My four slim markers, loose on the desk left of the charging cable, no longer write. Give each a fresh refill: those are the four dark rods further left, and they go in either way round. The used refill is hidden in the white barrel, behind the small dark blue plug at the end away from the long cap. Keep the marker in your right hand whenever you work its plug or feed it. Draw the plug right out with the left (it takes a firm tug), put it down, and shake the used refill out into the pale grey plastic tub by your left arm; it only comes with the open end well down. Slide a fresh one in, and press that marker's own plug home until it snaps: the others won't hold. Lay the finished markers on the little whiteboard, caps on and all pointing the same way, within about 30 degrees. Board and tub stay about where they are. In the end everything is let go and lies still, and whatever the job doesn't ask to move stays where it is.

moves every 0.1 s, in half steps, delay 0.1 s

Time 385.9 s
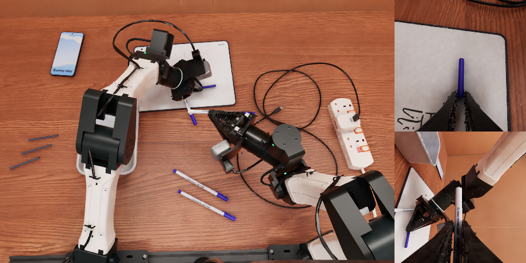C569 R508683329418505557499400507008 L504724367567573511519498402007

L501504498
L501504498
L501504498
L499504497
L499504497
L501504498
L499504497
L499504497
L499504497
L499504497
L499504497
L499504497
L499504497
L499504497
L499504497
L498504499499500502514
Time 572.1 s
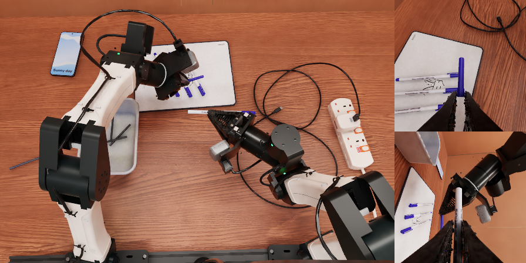C569 R507683329418505558499400508008 L496699360564573525534502406007

L538554553490482501500
L543552561493480500500
L552554573496480500500
L542554551493484500500
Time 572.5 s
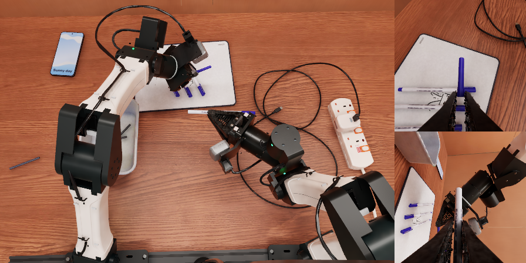C569 R507683329418505558499400508008 L502703369562573529542501409007

L539558551493482500500
L541556557496482500500
L541552557496482500500
L535564539495486501500
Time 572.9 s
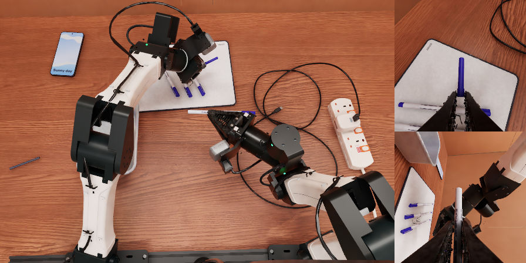C569 R507683329418505558499400508008 L507708378561572533548500413007

L528566528495488501500
L522566522495492501500
L519558516495494501500
L517552510
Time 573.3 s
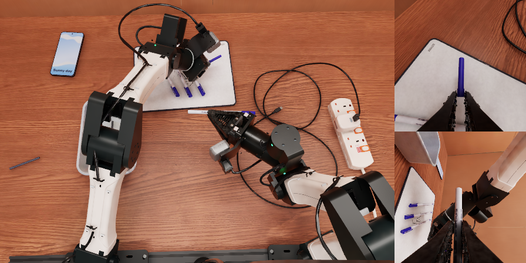C569 R507683329418505558499400508008 L509714382559573535553498415007

L516548507
L516548505
L515554502
L514552499
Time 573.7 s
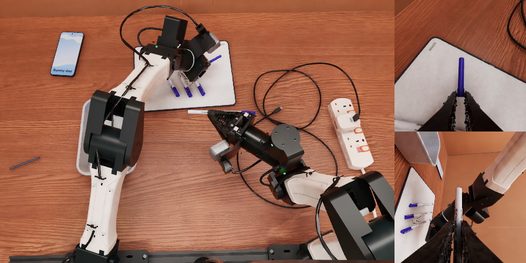C569 R507683329418505558499400508008 L510716384559572536553499416007

L514554497
L514556497
L513558494495498504500
L512558491493498503500
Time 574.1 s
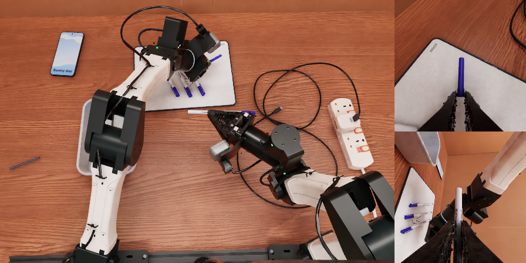C569 R507683329418505558499400508008 L510717385559571538554500416007

L512558488491500504500
L509560485491500504500
L509558485491500504500
L509558485491500504500
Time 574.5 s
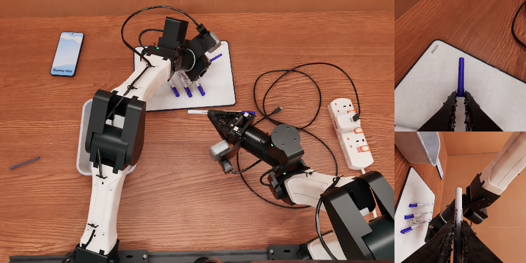C569 R507683329418505558499400508008 L510717385559571538554501416007

L509558485491500504500
L506552485491500504500
L504534489493498503500
L501510498
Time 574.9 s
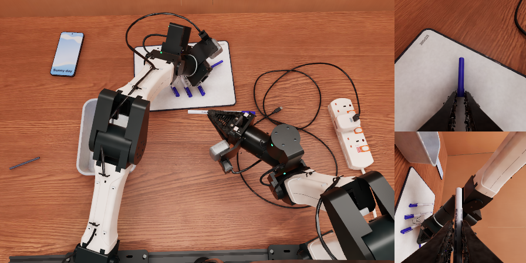C569 R507683329418505558499400508008 L511723384558573536553498415007

hold
hold
hold
L500502500499500502514
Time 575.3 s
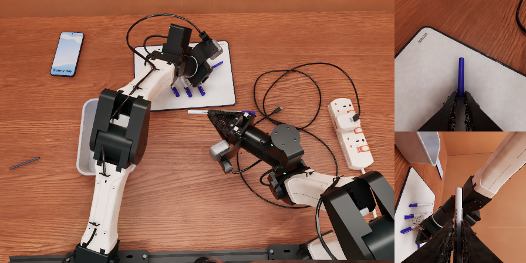C569 R507683329418505558499400508008 L512724384558573536554498416007

L500502500500500500513
L498500499500500500508
L496502500
L497502501
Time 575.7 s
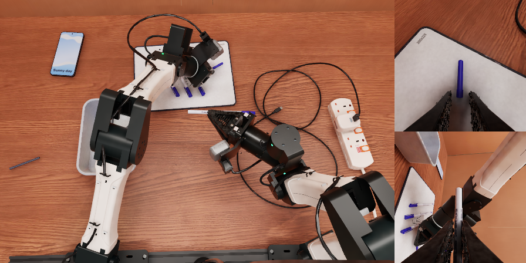C569 R507683329418505558499400508008 L512724383558573536554498416019

L497502501
L497484501503500499500
L497468501
L497440501508500498500
L496410502514500497500
L488402497514500497500
L480396498514500497500
L464388490512500495500
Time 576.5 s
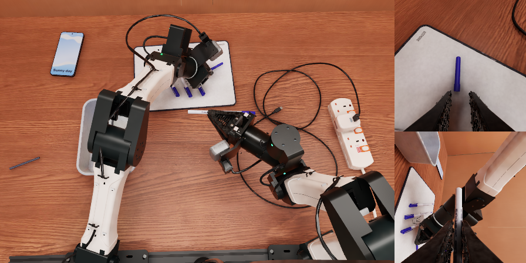C569 R507683329418505558499400508008 L511721381557574536554498416019

L450384482511502497500
L442386484513502498500
L439382485513504498500
L443384478513506498500
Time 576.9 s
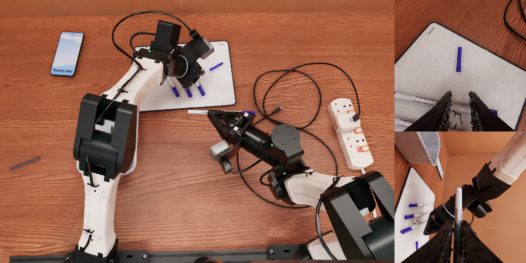C569 R507683329418505558499400508008 L503713377555576535556498417019

L444384473513506498500
L461398484515508495500
L459400483515508495500
L455404473512508495500
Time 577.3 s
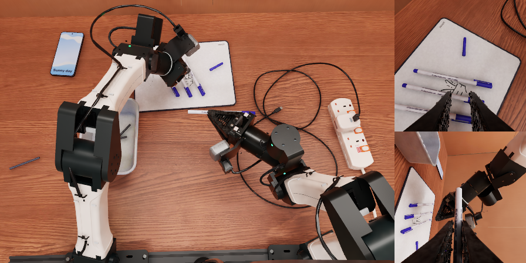C569 R507683329418505558499400508008 L494705373553577535557498418019

L444400465509508496500
L458404480514508497500
R490498501501500498500 L457406479516508496500
R481496500 L452414471514508497500
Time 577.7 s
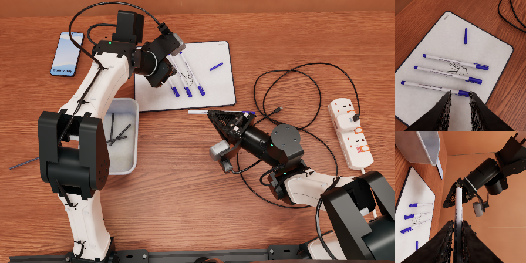C569 R507683329418505558499400508008 L485698369551579533557497418019

R474492501500500496500 L439414461511508497500
R482486508 L454418475514506497500
R464472514508504495500 L453424474516508496500
R443462517511506493500 L449432465512508495500
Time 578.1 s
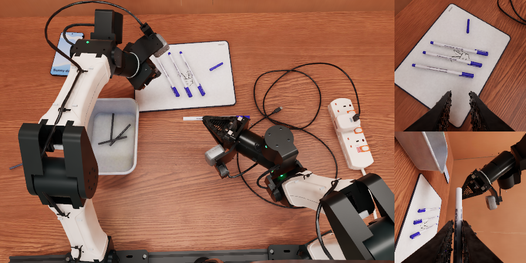C569 R504686326417511555495401512008 L475693364550580533558497419019

R427456517512506491500 L438436456511508497500
R450458521513508494500 L452436471514508497500
R448456525513510494500 L453438470515510498500
R436458522510510492500 L449446465513510498500
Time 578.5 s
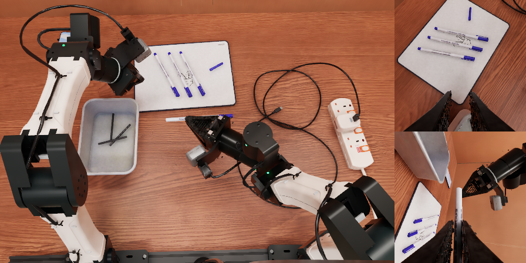C569 R494684326417516554488401511008 L464691358549582531558496419019

R417452518511508490500 L437448458513508498500
R440458523511510493500 L452448471515508498500
R441468525510512492500 L455448471517508499500
R432480525505512487500 L450452466514510499500
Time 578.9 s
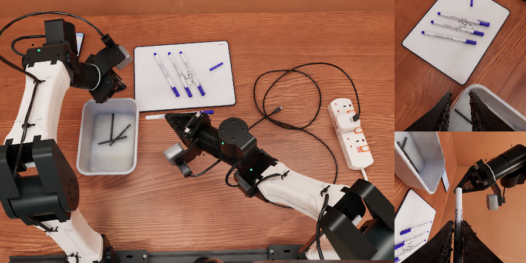C569 R483679325418519554483402509008 L454690352547583530559495419019

R416478520504510486500 L439454457513508498500
R437474520507508492500 L452454471517508499500
R440476523508510491500 L453454470516510500500
R433484523506510482500 L449454465514510499500
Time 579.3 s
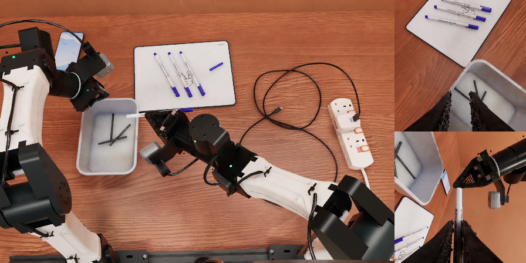C569 R471677325420525555476403509008 L443690346546584528559495420019

R417482518505508480500 L439454461514508499500
R436478518508508486500 L451452478518508501500
R455484520509508485500 L453450477520508502500
R464496521507510476500 L447450476520508502500
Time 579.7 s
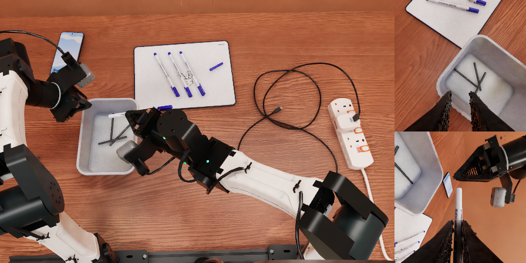C569 R461676325424534556465407509008 L433690340546585525559492420019

R461500519507508472500 L434450470519508504500
R465494516509506482500 L447448483520508505500
R472494516509506482500 L446452489522510506500
R478504517507506476500 L440462483519508507500
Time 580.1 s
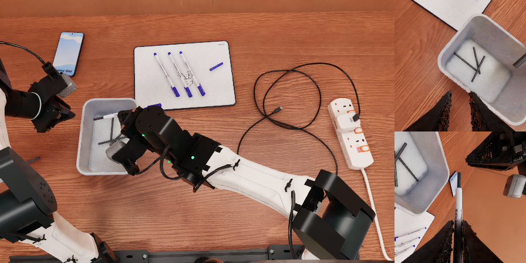C569 R457677326430544557453412509008 L424690333546585524559491420019

R475506515507506472500 L425470477518508509500
R476502516508506479500 L441474486516506507500
R479500516508506479500 L443486487514508508500
R484504516507506476500 L439498482509508508500
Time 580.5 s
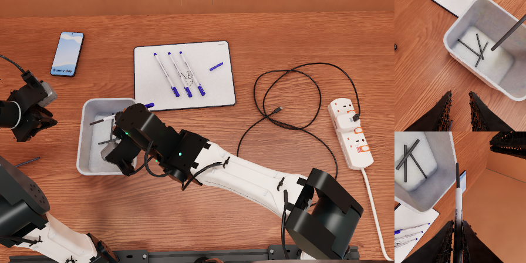C569 R456679325438553558440420510008 L414689328544586526559494420019

R482508515507504472500 L426508475509506508500
R482506515508504479500 L440502483509506508500
R484506516508504479500 L445506483509506508500
R486510515507504476500 L443514482509506508500
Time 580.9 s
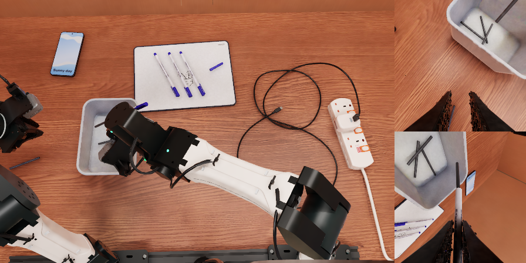C569 R455681325447561558430430510008 L405693323543587525559494420019

R485512514507504472500 L433524479508506510500
R485508514508504479500 L445516483507506509500
R486508512508504479500 L448522485507506509500
R490510513507504476500 L444528485508506510500
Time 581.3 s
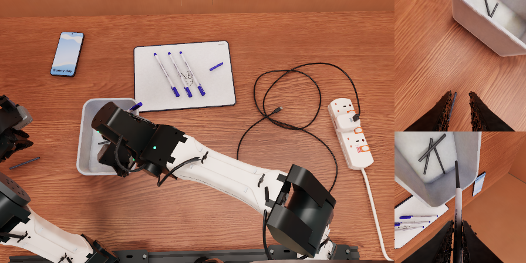C569 R455683325456568559421440510008 L397699318542588524559493419019

R489514514507504472500 L435538480507504509500
R487512513508504479500 L450526482506504506500
R487510513507504484500 L451528480506504506500
R490508513507504484500 L447528483507506509500
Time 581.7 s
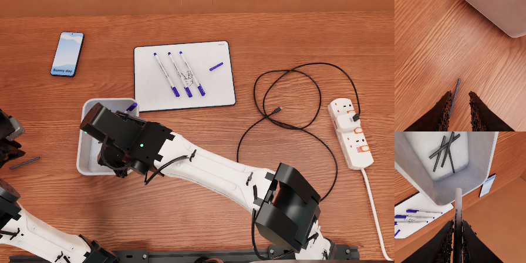C569 R455685325466573559414451511008 L389706314540589523559494419019

R489508514507504484500 L444532481505504508500
R490510513506502485500 L453526486505504508500
R488510512506502490500 L456514492507504509500
R488508512505502491500 L458506496509504508500
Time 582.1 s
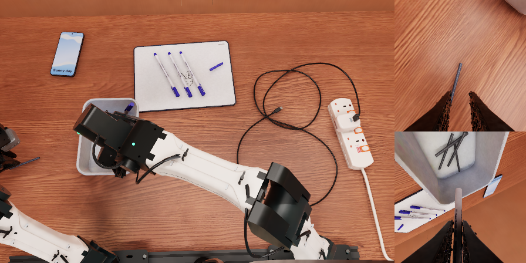C569 R456685326472575560410457512008 L383714310540589521559493419019

R489506510504502493500 L459504499509504508500
R489506510506500494500 L461502500509504508500
R489508510506500494500 L465496505508504510500
R488508509506500494500 L466494506508502510500
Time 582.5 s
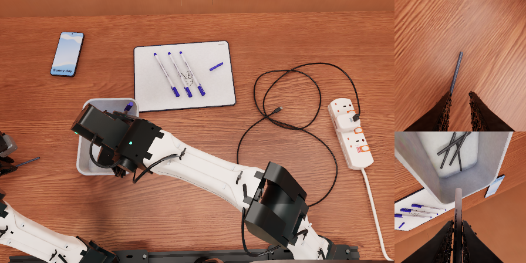C569 R455685326474575560409460512008 L380717307540590520558493419019

R491508507 L466492506509502508500
R496506502 L466494506509502508500
R499500502 L465496505509502508500
L470492508509502508500
